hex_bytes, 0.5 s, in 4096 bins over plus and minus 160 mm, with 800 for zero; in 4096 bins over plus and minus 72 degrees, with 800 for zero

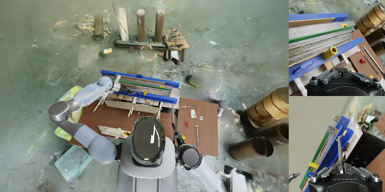R 213 1179 362, -25 19 95, 45 89 -6, 14. L -68 1092 594, 76 65 5, 51 -55 -66, 0. Camera 1794, -1 88 47, 100 2 0

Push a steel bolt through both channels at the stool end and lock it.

7168A28517198616BBFFF7692BB591A3160E9A7FFF
